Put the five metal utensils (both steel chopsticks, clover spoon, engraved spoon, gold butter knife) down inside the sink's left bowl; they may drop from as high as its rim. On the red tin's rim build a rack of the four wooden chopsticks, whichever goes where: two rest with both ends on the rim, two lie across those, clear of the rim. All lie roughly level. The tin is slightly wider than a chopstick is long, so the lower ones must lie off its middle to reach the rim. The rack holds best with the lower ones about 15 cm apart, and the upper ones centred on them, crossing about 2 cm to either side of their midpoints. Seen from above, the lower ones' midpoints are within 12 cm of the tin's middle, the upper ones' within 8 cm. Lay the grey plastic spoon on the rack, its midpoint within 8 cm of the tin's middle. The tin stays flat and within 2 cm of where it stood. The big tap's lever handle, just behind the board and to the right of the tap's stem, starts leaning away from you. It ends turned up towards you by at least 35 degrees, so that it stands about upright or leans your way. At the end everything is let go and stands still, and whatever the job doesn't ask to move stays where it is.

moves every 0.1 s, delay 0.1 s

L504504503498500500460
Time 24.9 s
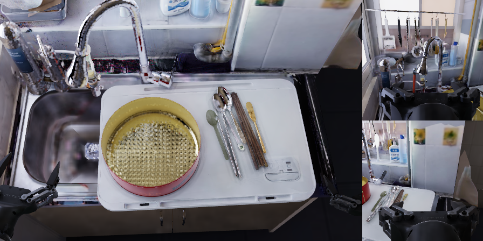C563 R597736344471528592595499530102e617744188 L425693333519524595598501480102e392704177

L507508506497500501460
L518517512494501502460e482472519
L526526516490501502460e475464533
L536534522487501504460
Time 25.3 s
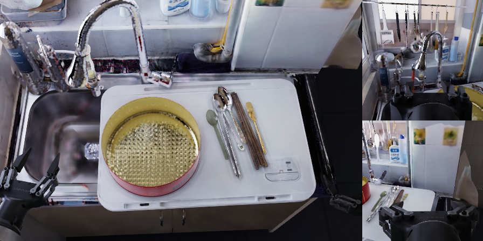C563 R597736344471528592595499530102e617744188 L429698337518530594598500481055e387698185

L540539527485501504462
L545542528484501504477
L542542529484500504490
L547539527484499503500
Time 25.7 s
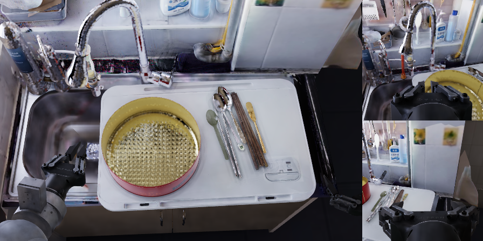C563 R597736344471528592595499530102e617744188 L446714349517551584598500480013e376687217

L547536527485497502500
L551532524487495500500
L552531522487493499500
L556527519489492498500
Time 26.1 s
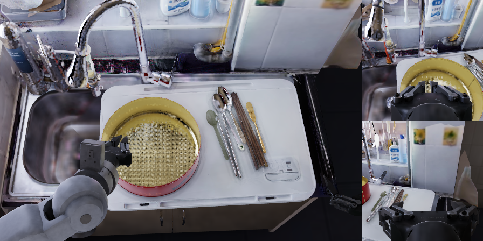C563 R597736344471528592595499530102e617744188 L467729360513568572599497486012e380681258

L557524518490490498500
L559522515490489497500
L559520515491488497500e564485559
L558520517492487497500e567485550
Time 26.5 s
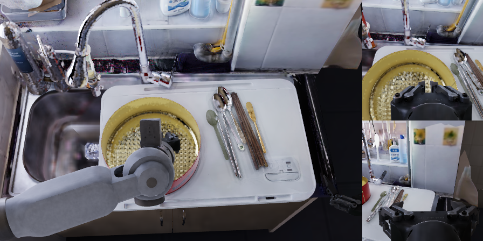C563 R597736344471528592595499530102e617744188 L492739366507578562600491501012e401678290

L555520520492487497500
L554524521492487496500
L554525523492487496500
L552526525491488497500e568510521
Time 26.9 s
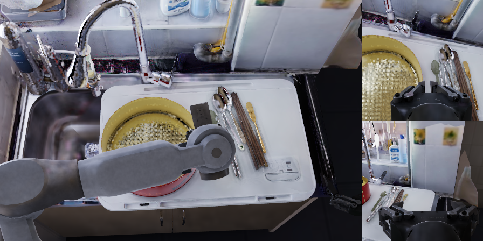C563 R597736344471528592595499530102e617744188 L517748374501585553597486519012e428677308

L549526527492487497500e567513514
L532527523495489498500
L519530515496493498500
L506524509498496499500
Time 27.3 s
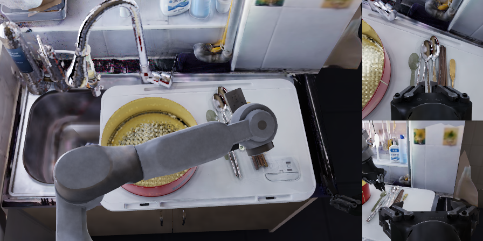C563 R597736344471528592595499530102e617744188 L535759382499590545593485533012e451683314

L501518503
L499508502
L499503501
hold
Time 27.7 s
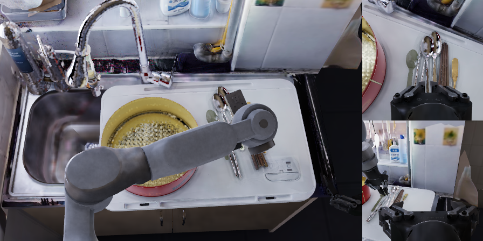C563 R597736344471528592595499530102e617744188 L536765384498590543592485536012e455686315

hold
L499502505
L499505509
L498508512
L498509514
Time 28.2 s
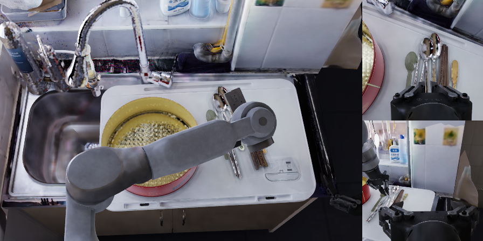C563 R597736344471528592595499530102e617744188 L536766386498590543592485536012e455687315

L498509511
L498510505
L499511501
L500510500
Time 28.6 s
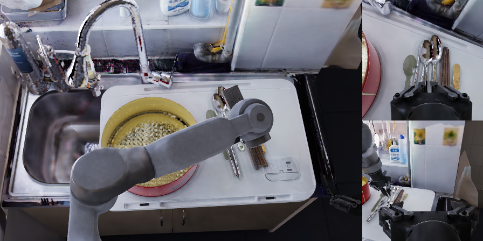C563 R597736344471528592595499530102e617744188 L535770389498590543592485536012e457689315

L500509500
L500508500
L500505500
hold
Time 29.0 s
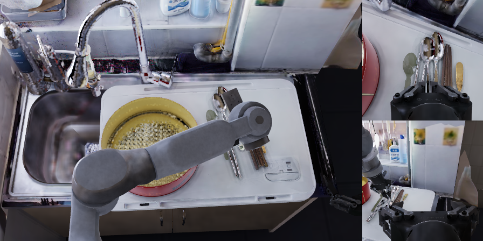C563 R597736344471528592595499530102e617744188 L535773389498590543592485536012e457690315

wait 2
L500503500
L500504500
L499504499
L499504499
L499504499
L499504498
L499504498
L499504498
L499504498
L499504498
L499504498
L499504498
L499504498
L499504498
L499504498
L499502498
L499500498
L499500498500500500489
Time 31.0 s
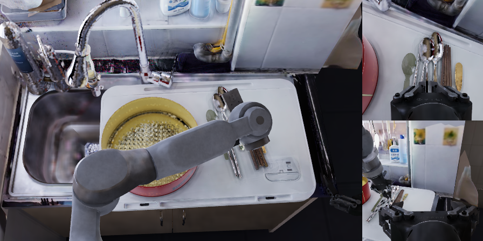C563 R597736344471528592595499530102e617744188 L536773390498590544592484536012e457690315

L499500498500500500489
L499500499500500500495
hold
hold
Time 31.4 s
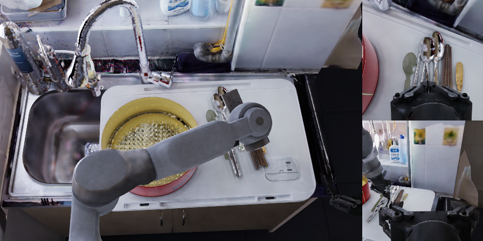C563 R597736344471528592595499530102e617744188 L535773389498590544592484536004e457690315

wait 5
L500493500
L500487500
L495472501500502500496
L488462501500503501496
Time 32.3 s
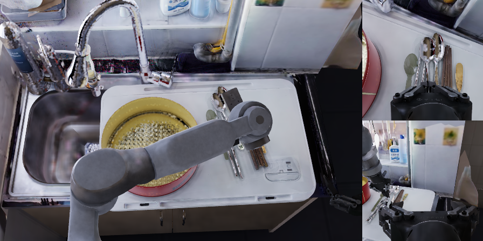C563 R597736344471528592595499530102e617744188 L535771389498590544592485536004e457689315

L473453502501505501496
L463451499501509502496
L451455497501510502496e446482490
L449461492501510502496e444486485
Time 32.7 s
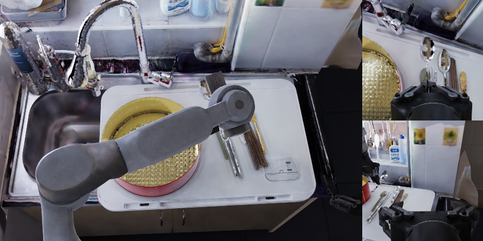C563 R597736344471528592595499530102e617744188 L520752389499590543595488528004e441679312

L444474487501510502496
L443480483501511502496
L441491480501510503496
L441495479501510503496
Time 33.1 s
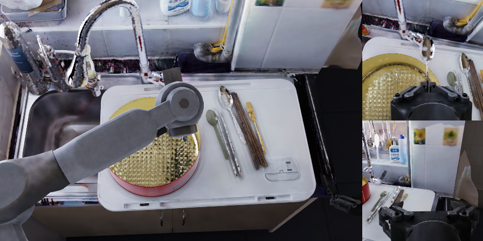C563 R597736344471528592595499530102e617744188 L495742383501590544599491514004e417675302

L440499478500510503496
L439498479501510502496e449493455
L440499480501510502496e454493451
L438499480500509503496
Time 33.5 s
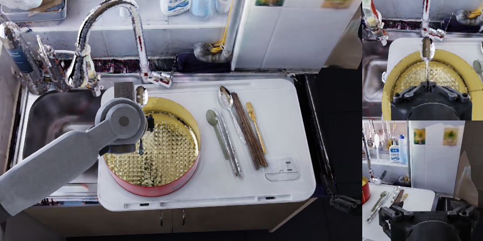C563 R597736344471528592595499530102e617744188 L469742374504590544600495500004e396673284

L438500482500508503496
L437500486501507502496
L426499491501505503496e501411446
L410502493500502503496e505427448
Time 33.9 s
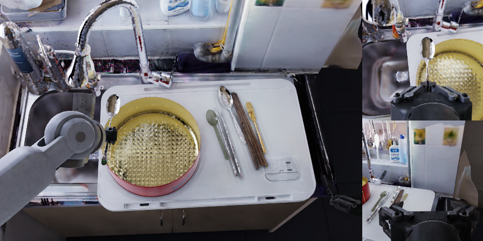C563 R597736344471528592595499530102e617744188 L449742368507589544599498489004e387661266

L403504503501497502496e503453461
L404506513501493501496e500479476
L430524519500492501496
L453539523500493501497
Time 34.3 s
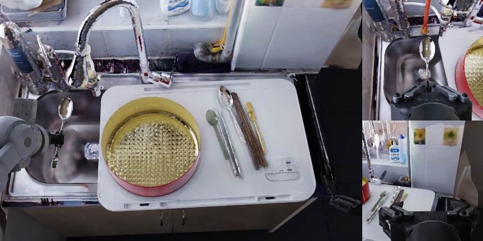C563 R597736344471528592595499530102e617744188 L417746369504589545600500492004e388645255

L470556519498495500496e513508536
L482560519498497500497e519509543
L490562517498498501496
L493564516498498501496
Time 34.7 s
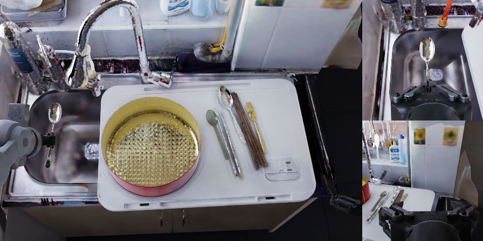C563 R597736344471528592595499530102e617744188 L407766375502590544600499497004e391649266

L497553515
L496544513499499501496
L497528511
L499516509
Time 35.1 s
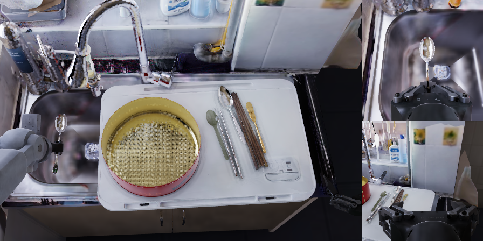C563 R597736344471528592595499530102e617744188 L405790379500591541600500499004e397660281

L499504507501500500518
L501500504500500500518
L501498503500500500515
L502498502500500500505
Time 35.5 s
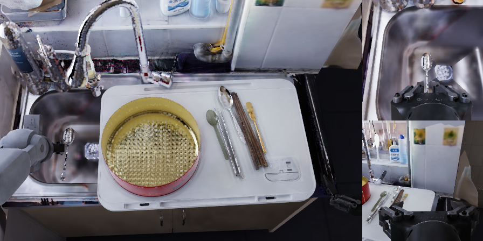C563 R597736344471528592595499530102e617744188 L404794381499591541600501500019e398662284

L501499502
L501499502
L501499501
hold
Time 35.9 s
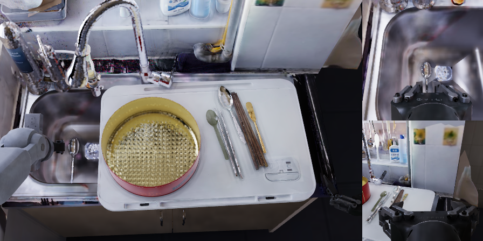C563 R597736344471528592595499530102e617744188 L404794381499591541600501500021e398662284

hold
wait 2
L501494499
L501488498
L500473494502500499500
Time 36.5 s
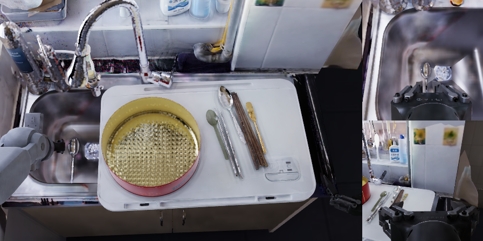C563 R597736344471528592595499530102e617744188 L405792381500591541600501500021e398661283

L499462490
L501448487501501500500
L504440486502502500500
L507436484503503500493
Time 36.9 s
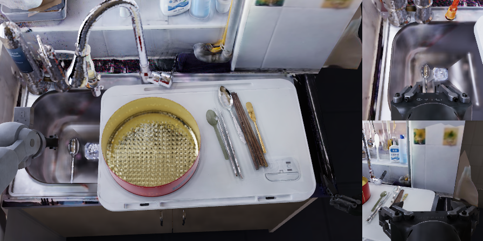C563 R597736344471528592595499530102e617744188 L404773378500590543600501499021e394652272

L511437481502503500493e498464463
L526444480501504499495e508461471
L537451478501505500500
L551472476499506500500
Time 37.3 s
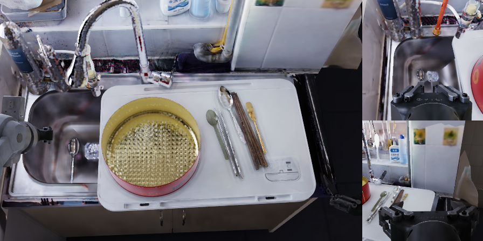C563 R597736344471528592595499530102e617744188 L412748371502589546600500495015e394638259

L563487479499507500500e524471501
L569496488499504499500e534471516
L568498496
L567501505499498498500
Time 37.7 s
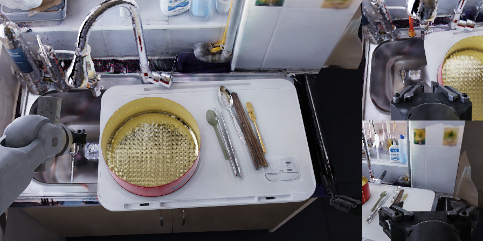C563 R597736344471528592595499530102e617744188 L437741367506589545599499490015e404628260

L567501512499496497500
L564501519499494497500
L563500523500493497500e503535543
L562499526501492497500e473577551
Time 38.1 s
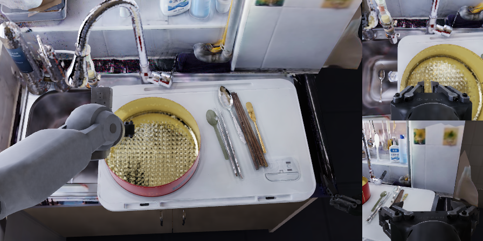C563 R597736344471528592595499530102e617744188 L462742371507590544600494496015e418624273

L565499525500491494500
L569498525500492494500
L567500524500492494500e533555545
L565507522500491495500e543543539
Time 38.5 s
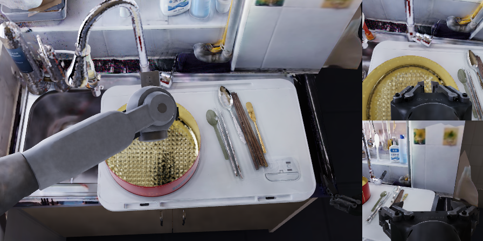C563 R597736344471528592595499530102e617744188 L491742383505589545599490509015e416654296

L564511520499490495500
L563520515499491495500
L558525514500490496500e553536522
L553533509499491497500e550544517
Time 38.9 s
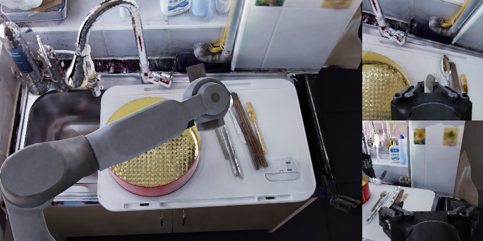C563 R597736344471528592595499530102e617744188 L518748391505589545596484521015e436668309

L553536504499491496500
L536534505500493497500
L524533504500496498500e525535502
L506526505500496500500e511532500
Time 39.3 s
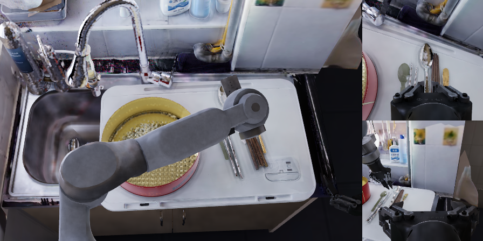C563 R597736344471528592595499530102e617744188 L537761393505589546593480530015e454681315

L502520500
L499507502
L498503502
L499501501
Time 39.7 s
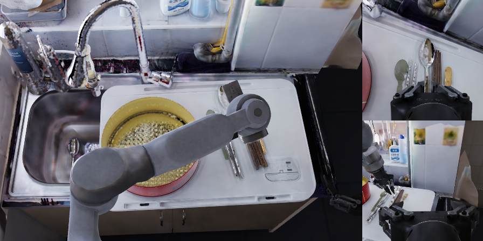C563 R597736344471528592595499530102e617744188 L539768393504589545593480532015e457689315

L499501501
L499501501
L499501501
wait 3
L500503504
L501506507
L500509505
L499510502
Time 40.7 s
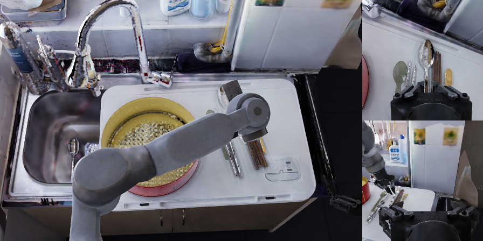C563 R597736344471528592595499530102e617744188 L539769395504589546592479532015e458690315

L499510501
L500508500e500510499
L500504500e499508499
L501502498
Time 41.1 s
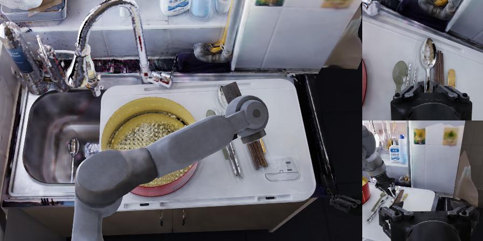C563 R597736344471528592595499530102e617744188 L538773396504589546592480532015e458693315

L500501499499501500485
L500501499499501500485
L500500500500500499492
L500500499500500499495
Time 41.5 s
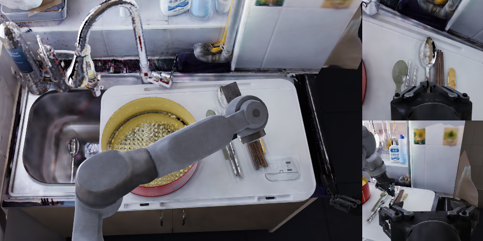C563 R597736344471528592595499530102e617744188 L538773396504589545593480532006e458693314

L500500499500500500495
L501500499500500500495
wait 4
L500494500
L500488500
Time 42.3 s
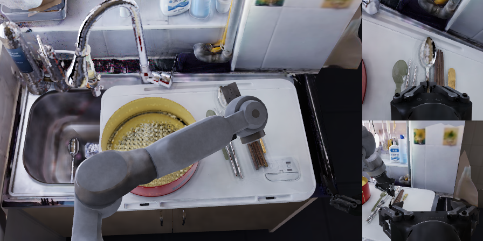C563 R597736344471528592595499530102e617744188 L539773395504589545592479532006e457693314

L493473501500501501495
L486463501500502501495
L471453501501505502495
L460452498501508503495
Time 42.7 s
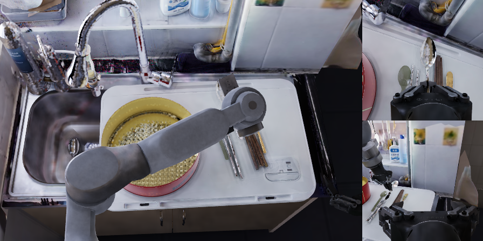C563 R597736344471528592595499530102e617744188 L534762395504589545593481530006e452688314

L451455495501508503495
L449461490501509503495
L444473485501509504495
L441481481501509504495
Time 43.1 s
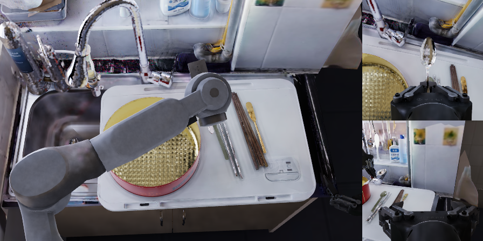C563 R597736344471528592595499530102e617744188 L513745392505589545597485519006e432679309

L440491477501509504495
L440496477501509503495
L440500476500509504495
L439499476501509504495
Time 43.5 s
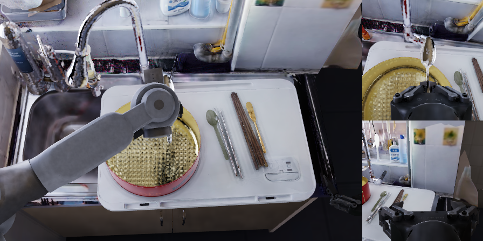C563 R597736344471528592595499530102e617744188 L487742382506589544599490507006e408677296

L440499476501509504495e453491455
L438500476500508504495e457491452
L438499479501507504495
L437501480501507503495
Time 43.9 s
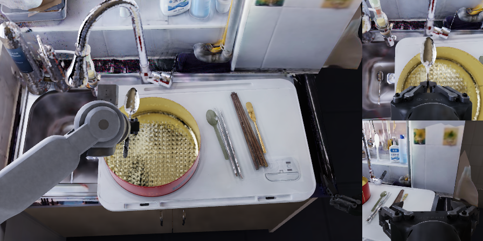C563 R597736344471528592595499530102e617744188 L461742372506589544600496495006e391672277

L436501484500506503495e492419447
L423501487500504504495e503414447
L409505498500498503495e502442456
L405507509501493502495e500468469
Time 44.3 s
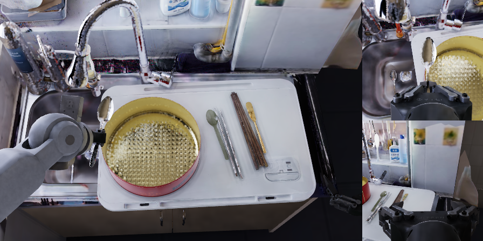C563 R597736344471528592595499530102e617744188 L441743367508589544599498487006e387654262

L427526520501491502495
L457543523500493501495
L474559518497495501495e515506536
L484562518498497501495e520507542
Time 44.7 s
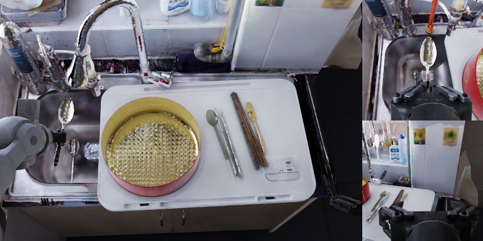C563 R597736344471528592595499530102e617744188 L416756373502589545600500496006e389650261

L490564516498498501495
L491565513498498501495
L495553513498498501495
L495544512
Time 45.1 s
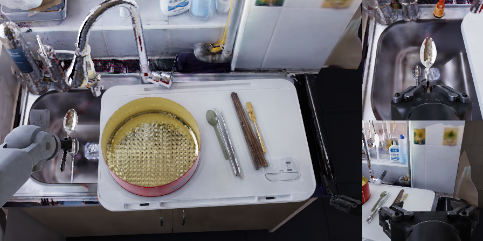C563 R597736344471528592595499530102e617744188 L414783378501591542600500498006e395656277

L496527511
L495517506
L498505506500499500517
L499500504500500500517
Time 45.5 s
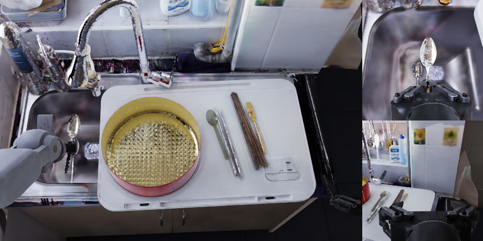C563 R597736344471528592595499530102e617744188 L413794381500591541600500500007e399663285

L499498503500500500514
hold
hold
hold
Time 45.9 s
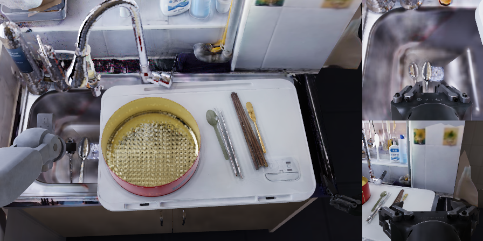C563 R597736344471528592595499530102e617744188 L413794382500591541600500500022e399663285

hold
hold
hold
hold
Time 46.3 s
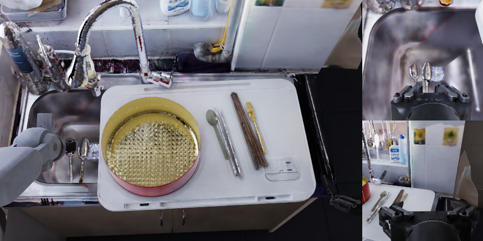C563 R597736344471528592595499530102e617744188 L412794382500591541600500500022e399663285

hold
L500495498
L500489497
L501475494501501500500
L501466491
L502452489502501500500
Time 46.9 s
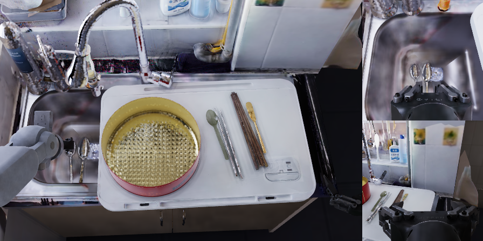C563 R597736344471528592595499530102e617744188 L412786381500591542600501499022e397659281

L503443486502501499500
L506439484502502499507
L508439483502502500507e495467464
L517443480502504500505e501465468
